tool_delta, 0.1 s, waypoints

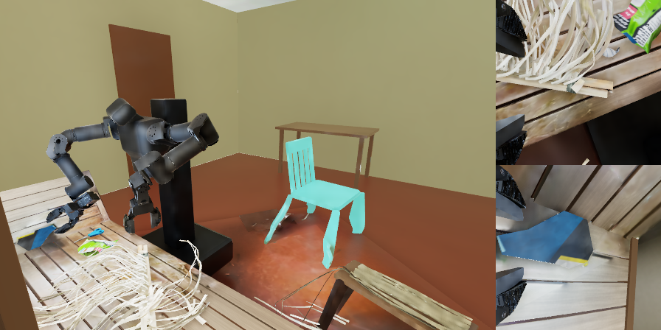R -1056 719 1248, -79 54 -29, -61 -76 22, 58. L -450 586 992, -14 97 21, 84 0 55, 69. Camera 790, 0 28 96, 100 0 0

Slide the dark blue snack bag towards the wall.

R495500510501500499501 L500500500500500501501
